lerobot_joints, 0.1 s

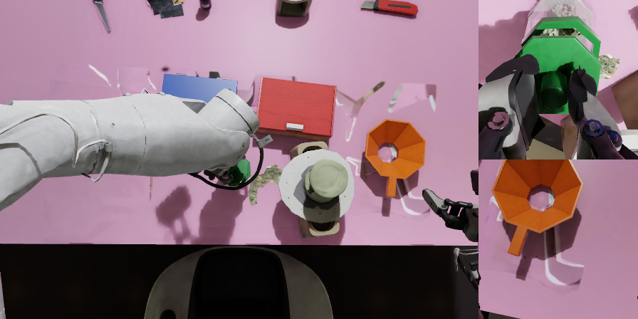R joints -139 -49 130 -132 -37 -6 38, 324 -386 184, 76 16 -63, 19 -98 -1, 119. L joints -19 -83 41 -89 -146 41 28, 363 28 108, -3 -2 -100, 74 -67 0, 18. Camera 229 3 925, 17 0 -98, 2 -100 0
{"right_j1.pos": -138.7, "right_j2.pos": -49.1, "right_j3.pos": 129.6, "right_j4.pos": -132.0, "right_j5.pos": -36.7, "right_j6.pos": -6.3, "right_j7.pos": 37.6, "right_grip.pos": 99, "left_j1.pos": -18.9, "left_j2.pos": -83.2, "left_j3.pos": 40.7, "left_j4.pos": -88.9, "left_j5.pos": -146.2, "left_j6.pos": 40.7, "left_j7.pos": 27.9, "left_grip.pos": 15}

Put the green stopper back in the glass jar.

{"right_j1.pos": -138.7, "right_j2.pos": -49.1, "right_j3.pos": 129.6, "right_j4.pos": -132.0, "right_j5.pos": -36.7, "right_j6.pos": -6.3, "right_j7.pos": 37.6, "right_grip.pos": 100, "left_j1.pos": -17.0, "left_j2.pos": -85.3, "left_j3.pos": 40.9, "left_j4.pos": -86.4, "left_j5.pos": -146.1, "left_j6.pos": 40.4, "left_j7.pos": 27.6, "left_grip.pos": 5}
